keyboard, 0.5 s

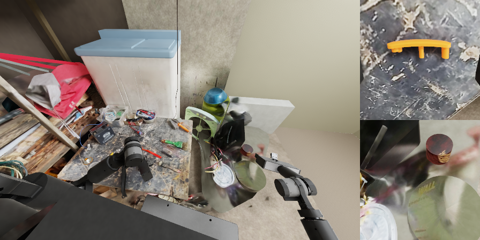R 526 672 353, 20 66 72, 95 4 -29, 86. L -193 695 272, 0 100 0, 54 0 -84, 70. Base. Head 16 44. Camera 745, 0 70 71, 100 0 0

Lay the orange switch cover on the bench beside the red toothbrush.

L> f26 w1 i1 x1
